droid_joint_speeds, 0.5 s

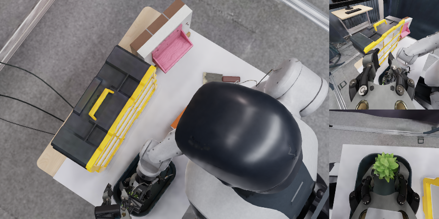R joints -67 -96 27 -64 -89 -30 26, 217 257 73, -2 76 -65, 100 4 1, 54. L joints 131 -69 -121 -133 53 -57 -13, 267 222 364, 62 -74 -24, -77 -64 -1, 22. Camera 163 116 1601, 8 -13 -99, -85 -53 0

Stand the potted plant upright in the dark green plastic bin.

[0.05, -0.07, -0.05, 0.29, -0.07, 0.03, -0.23, 0.59, 0.00, 0.00, 0.00, 0.00, 0.00, 0.00, 0.00, 0.82]
